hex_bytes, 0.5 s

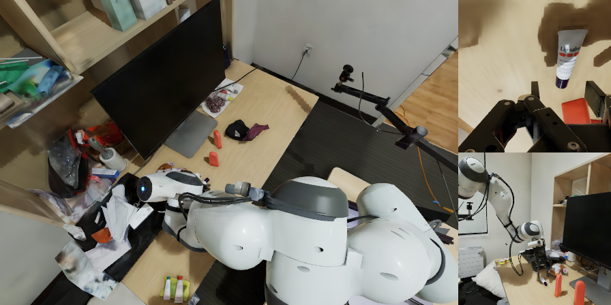R -109 875 329, 36 85 37, -73 2 68, 53. Camera 921, 0 88 47, 100 0 0

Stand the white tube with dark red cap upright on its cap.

85080387A80080080065E
